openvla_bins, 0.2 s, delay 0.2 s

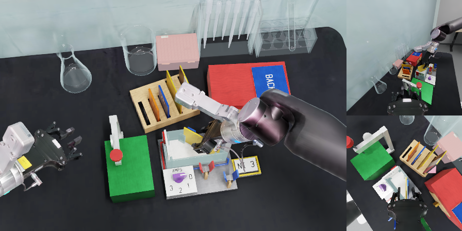R 70 54 1070, -40 16 90, 51 -78 36, 41. L -210 45 917, 63 -42 66, 66 73 -17, 17. Camera 1084, 0 -42 -91

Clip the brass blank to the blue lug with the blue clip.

129 127 122 128 128 128 162 128 128 128 128 128 128 67
